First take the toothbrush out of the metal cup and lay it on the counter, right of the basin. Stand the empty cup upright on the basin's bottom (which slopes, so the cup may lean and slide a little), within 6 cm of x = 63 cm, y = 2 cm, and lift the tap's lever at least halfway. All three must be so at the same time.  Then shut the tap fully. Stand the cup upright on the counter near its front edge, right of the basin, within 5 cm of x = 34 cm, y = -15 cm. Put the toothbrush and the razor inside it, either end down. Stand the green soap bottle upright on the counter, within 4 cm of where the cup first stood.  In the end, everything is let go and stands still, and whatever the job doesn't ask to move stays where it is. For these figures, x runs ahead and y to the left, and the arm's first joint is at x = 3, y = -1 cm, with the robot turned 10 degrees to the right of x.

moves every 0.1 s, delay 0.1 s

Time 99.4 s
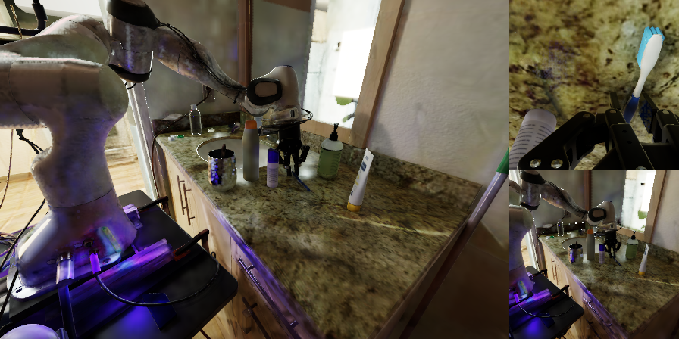C526 R536583409511592463595501530021e415486422

R500498502500500500484
R500498502500500500490
R500498501500500500490
R500498500500500500490
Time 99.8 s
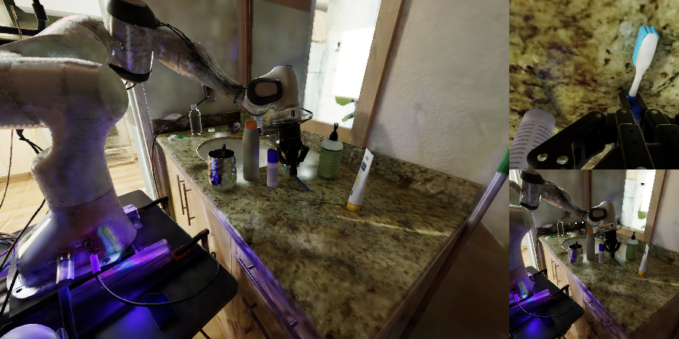C526 R536582409512592463595500530010e415486422

hold
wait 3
R498490502
R497481504
R496469507
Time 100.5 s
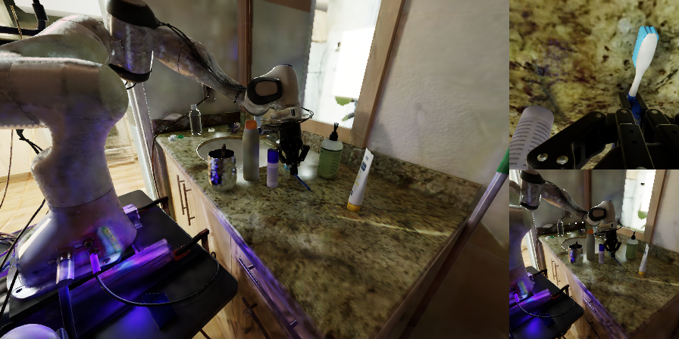C526 R537581409512592462595500531010e415485422

R492460510
R489463511
R487470511501502502490
R488483508501502502490
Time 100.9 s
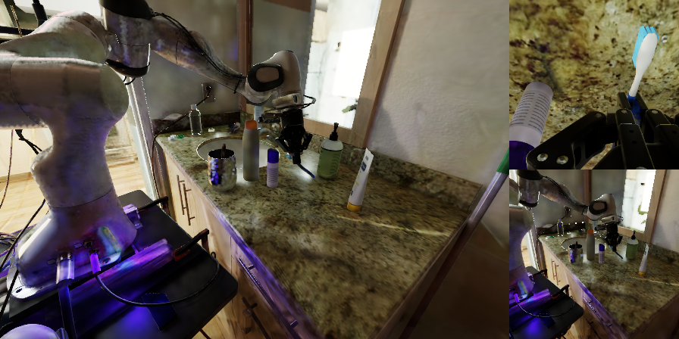C526 R538571410514592462595499532010e414481421

R489492505500502502490e496491496
R490498503
R490500503
R490501504
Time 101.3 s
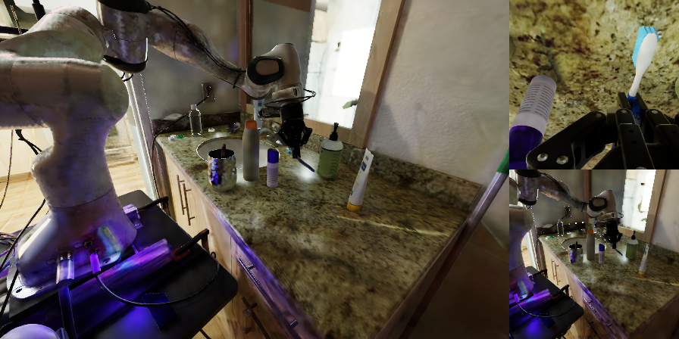C526 R538567411513592463595499532010e413479420

R490501504
R492501504
R494501504
R497501502
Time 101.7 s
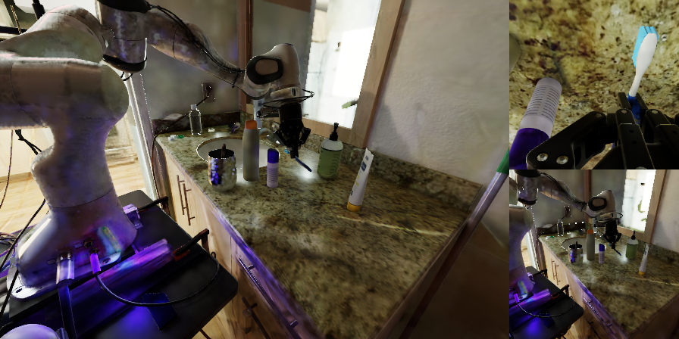C526 R536567412512592462595500531010e412479419

R499501501
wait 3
R498491496502500501490
R496482492504500502490
R490463483509499504490
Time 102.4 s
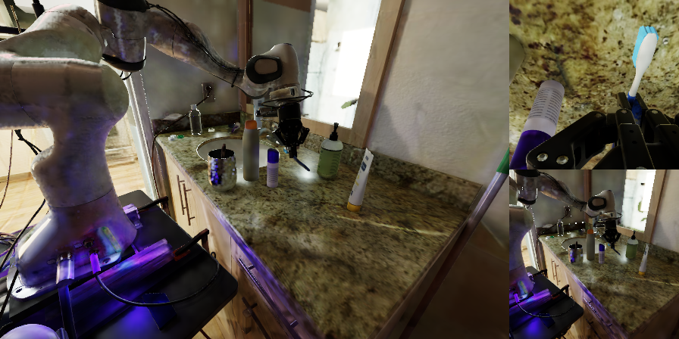C526 R535567412511592463595501530010e412477419

R484446476514497507490
R473434472521495510490
R464429472527494513490
R452433475533492516490e482417425
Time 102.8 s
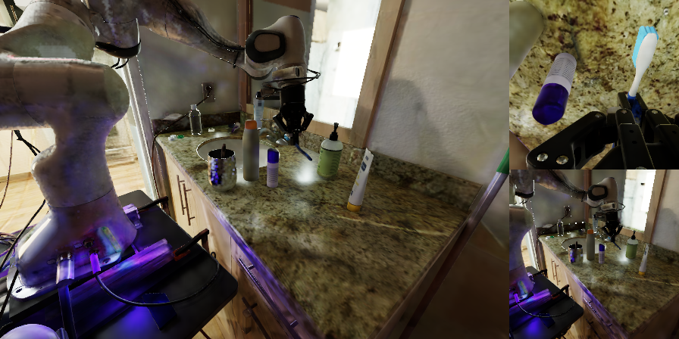C526 R533551405507596472595502530010e410467412

R444437479537491517490e482422418
R438448487541490518490
R435456494542490518490
R436465501543490517490
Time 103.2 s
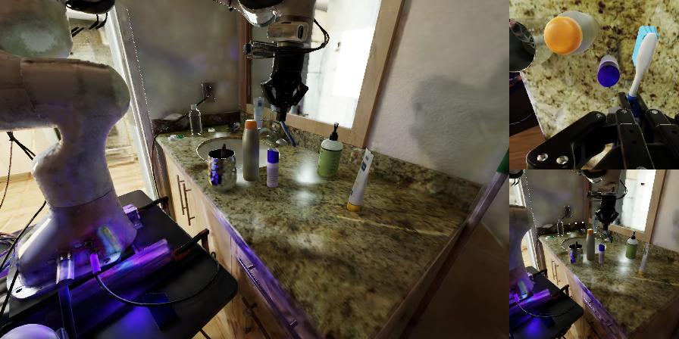C526 R517531395491599505593507536010e405448394

R439468507543490515490
R441472511543491513490
R442473513543492512490
R447477515540494509490
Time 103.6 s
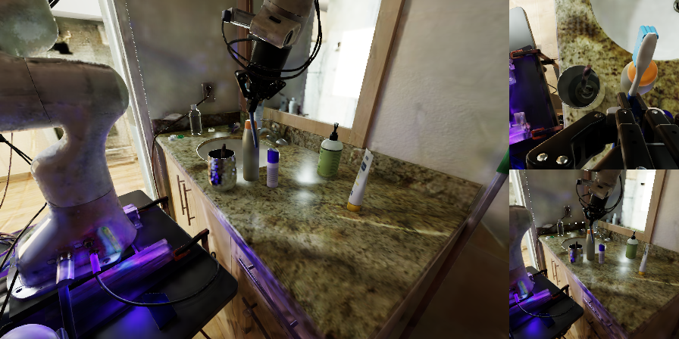C526 R496525393467585542588512546010e404438378

R453480515537495507490
R466483515530497503490
R477484514523498500490
R492485513515499496490
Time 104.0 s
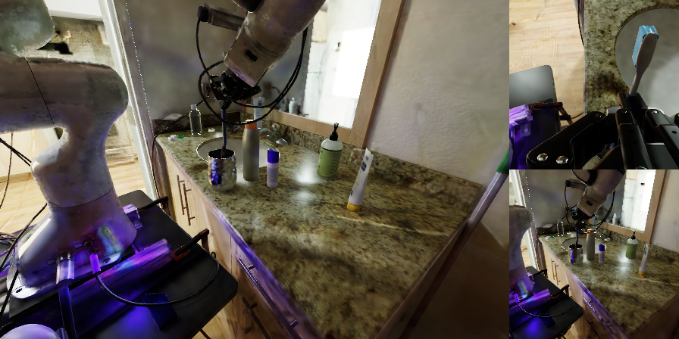C526 R480523394453561564584509553010e405436371

R501484511510500494490
R507484510507501492490
R509484510506501492490
R510485509505501492490
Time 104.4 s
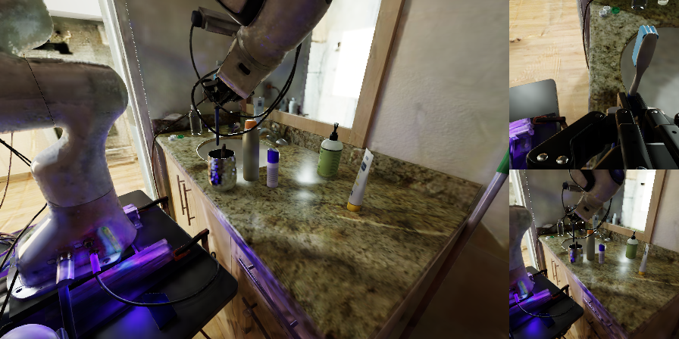C526 R476522394450555567583508555010e406435370

R510485509505501492490e489504509
R508487506503501493490e490504510
R506491503501501494490
R503494501499501496490
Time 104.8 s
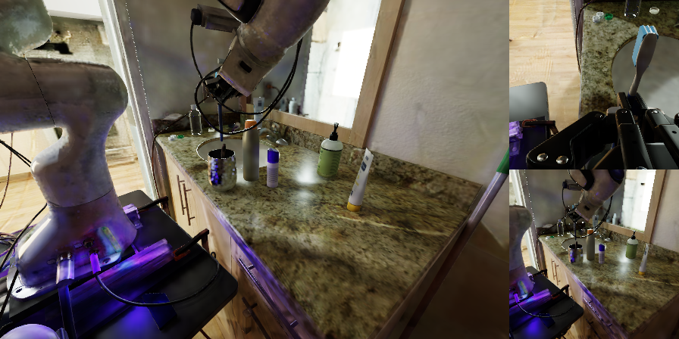C526 R478520397453554570584502554010e405435370

R501497500
hold
hold
R501502499
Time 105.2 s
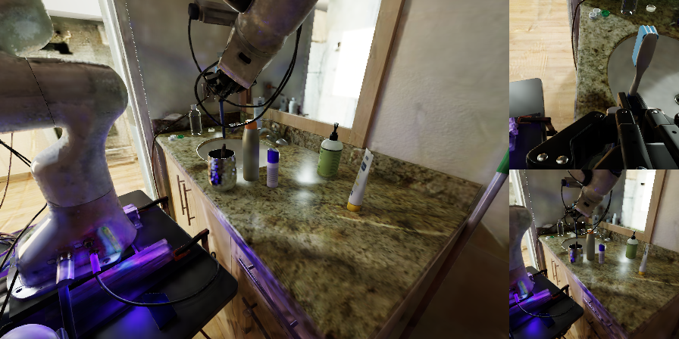C526 R479518397456556570584499554010e402436372

R501502499
R501502499
R500502499
R500502500
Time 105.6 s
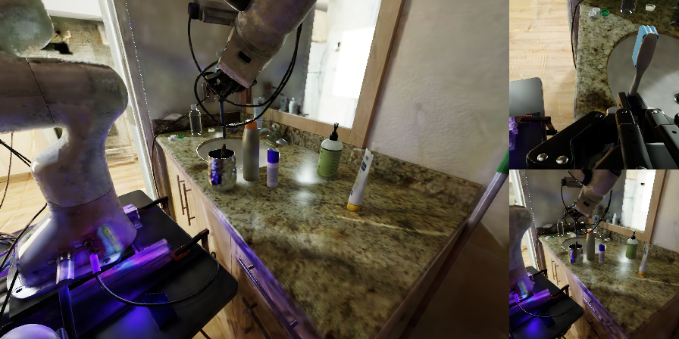C526 R479518397456556570584499554010e402436373

R500502500
R500502501
hold
hold
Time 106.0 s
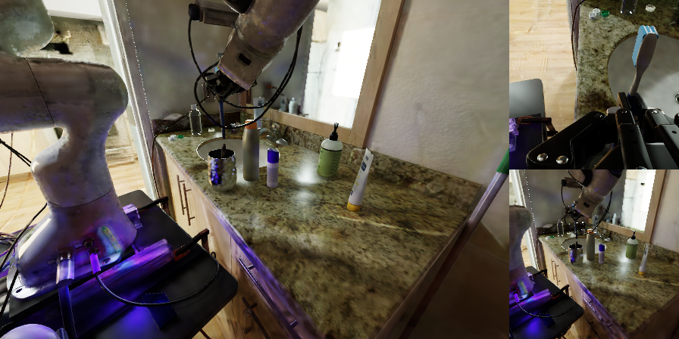C526 R479519397456556570584500554010e403436372

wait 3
R503508500
R505516501
R506528500
R505536498
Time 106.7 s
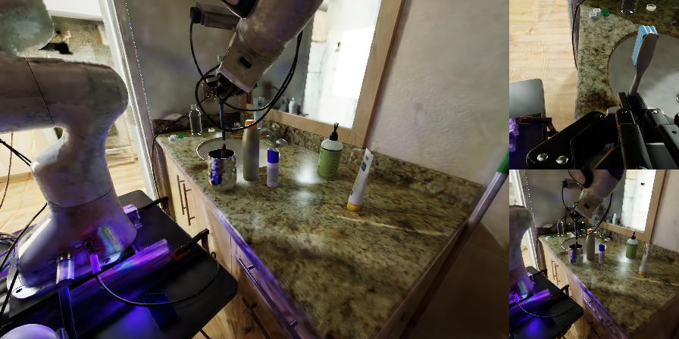C526 R479520397455556570584501554010e404436372

R504541497
R503543496
R503543496
R503543496
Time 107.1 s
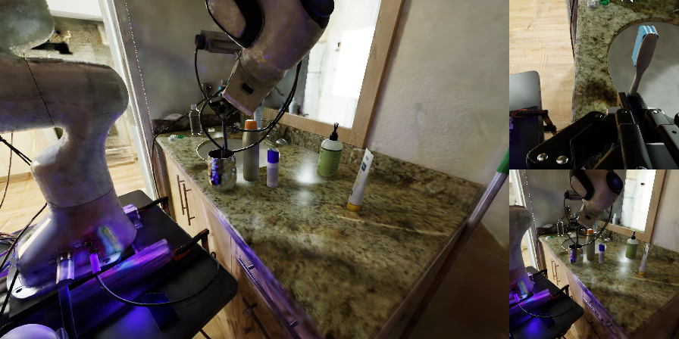C526 R480531397456556570585501553010e409434368

R502542496
R502543495
R501537495
R500532494
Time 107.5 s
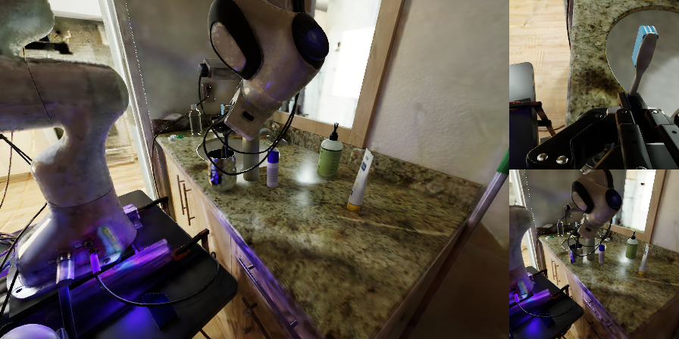C526 R481543397456555571585500552010e416433363

R500521494
R499514494
R499510494499497499490
R499508493498497498490
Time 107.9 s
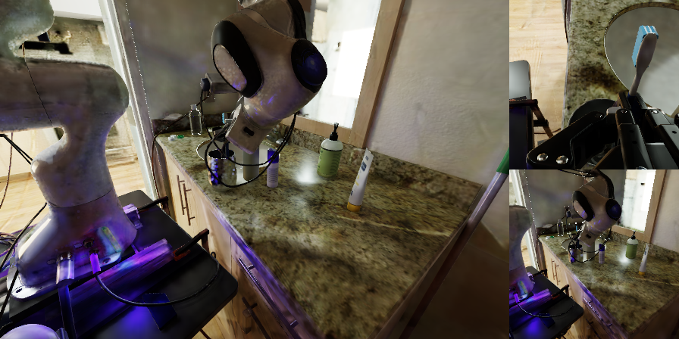C526 R481547397456554572586500552010e421433358

R499507493498497498490e503501502
R499507493498497498490
R500505494498498499490
R500503496
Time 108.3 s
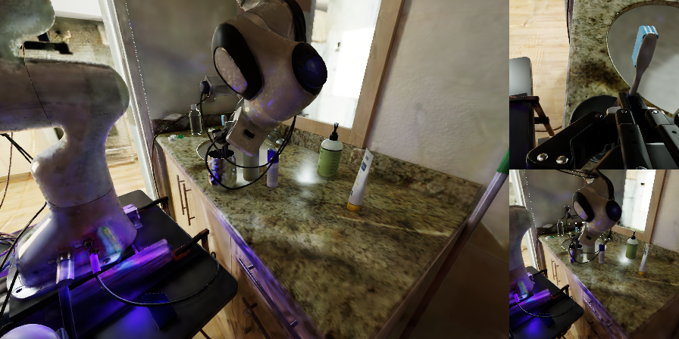C526 R481549396456554571585500553010e422433358

R501501498
hold
hold
hold
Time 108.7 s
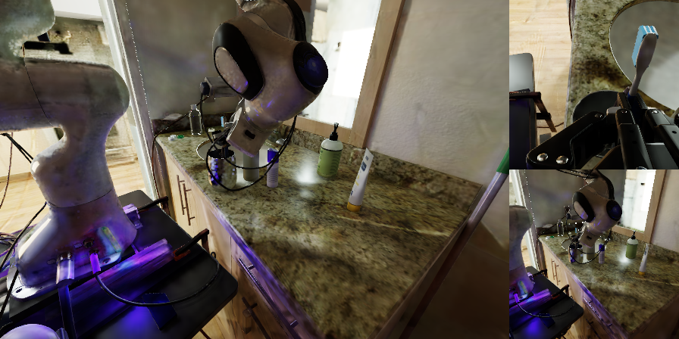C526 R481549395455555570584500554010e422433358

hold
hold
R500499500500500500516
R500499500500500500516
R500499500500500500516
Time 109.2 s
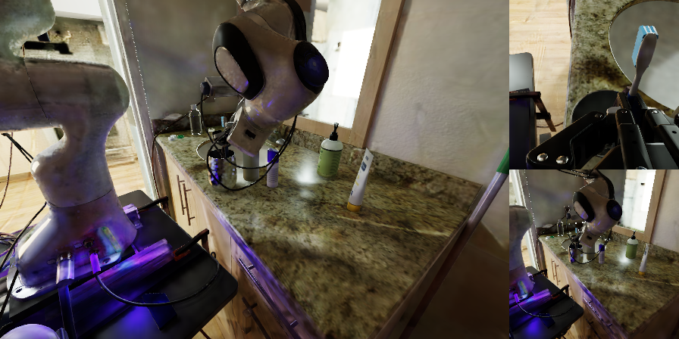C526 R481549395455556570584500554015e422433358

R499500500500500500508
hold
hold
hold
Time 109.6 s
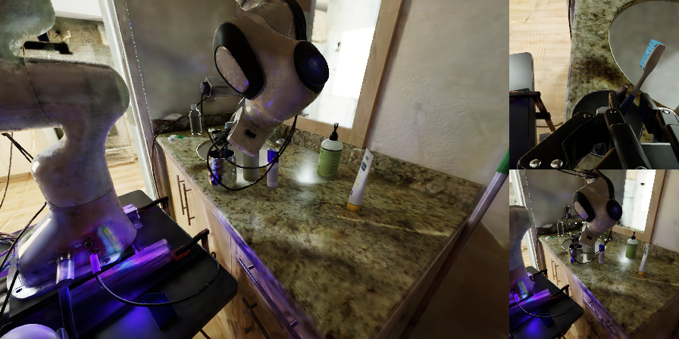C526 R481549395455556570584499554027e422433358

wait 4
R502492496
R504485492
R509471485
R513459478
R517449474499501500511
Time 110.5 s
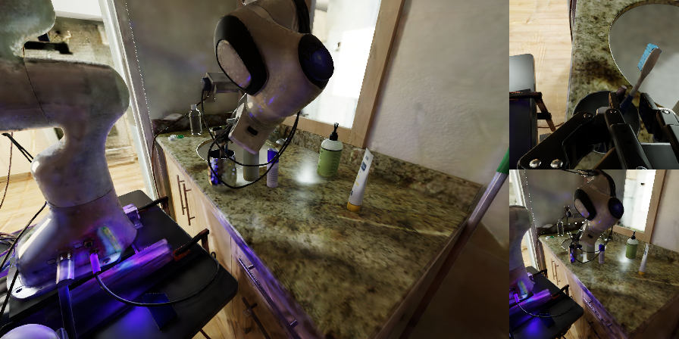C526 R482546393455555570584499554027e422433359

R518445472499501500511
R516446474498501501519
R514450477498501501511
R510460483498501502514
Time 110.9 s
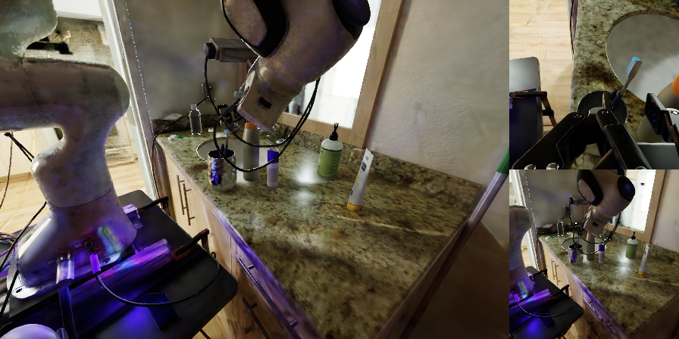C526 R488532385456555571584497554043e419433360

R508468488498501502505
R504479494e499501506
R501486498e499501506
R499491500
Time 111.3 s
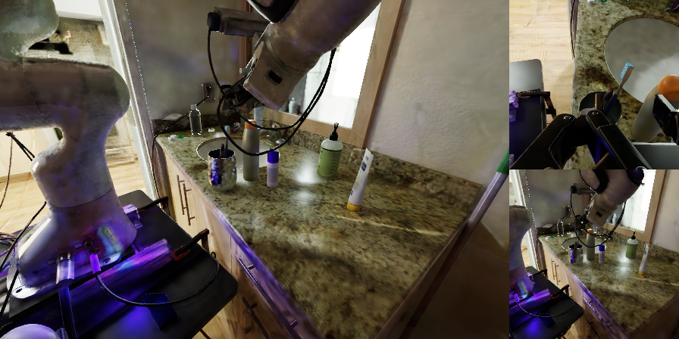C526 R490524381456555571584498554053e419433361

R499494501
R499494502
R499494502
R499495502
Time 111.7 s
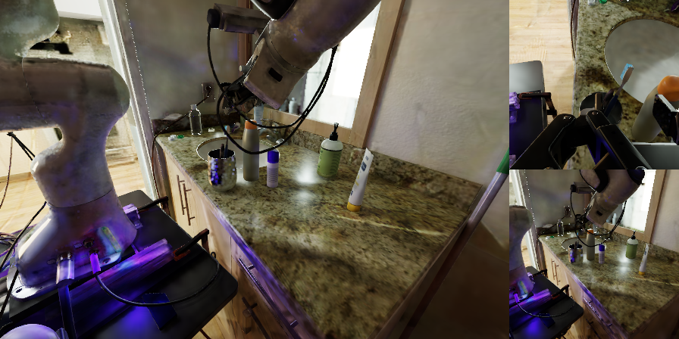C526 R490523381456555571584498554053e419433361

R500497501
hold
hold
hold
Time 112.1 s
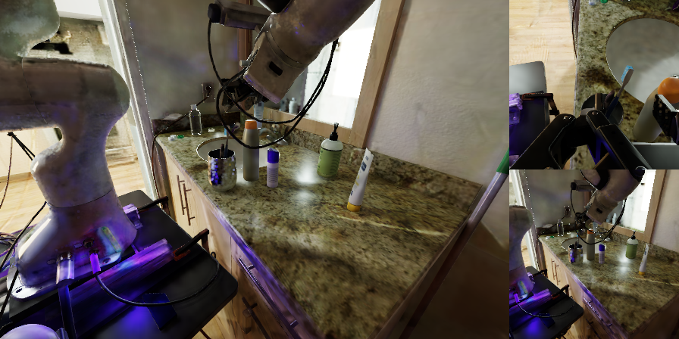C526 R490522381455556570584500554053e418433362

hold
hold
hold
hold
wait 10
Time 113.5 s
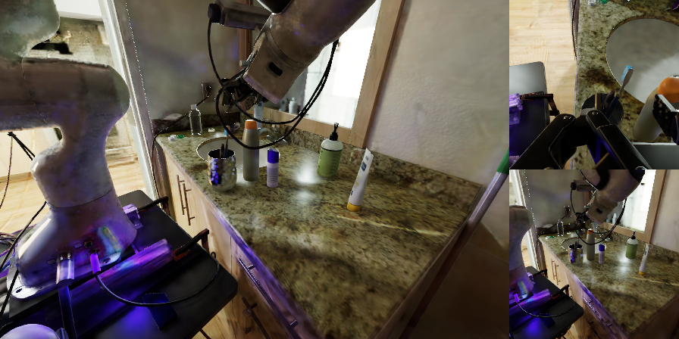C526 R490522381455556570584500553053e418433362

done
